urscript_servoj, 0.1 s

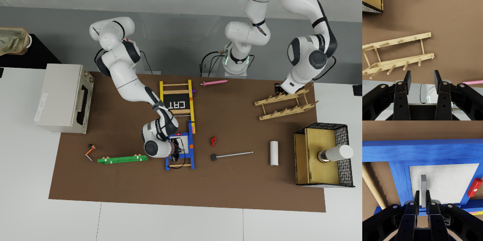R joints 14 50 15 -68 13 118 105, 661 19 37, -11 34 -93, -99 -9 8, 13. L joints -15 -30 26 -126 14 97 6, 385 536 294, 0 0 -100, 6 -100 0, 43. Camera 875 42 1449, -27 -1 -96, -4 100 0
servoj([0.2497, 0.8728, 0.2674, -1.1829, 0.2194, 2.0588, 1.8395]) # right
rq_move(216) # right
servoj([-0.2659, -0.5180, 0.4599, -2.2072, 0.2380, 1.7006, 0.1073]) # left
rq_move(131) # left

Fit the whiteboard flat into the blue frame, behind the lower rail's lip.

servoj([0.2545, 0.8551, 0.2612, -1.2173, 0.2066, 2.1021, 1.8270]) # right
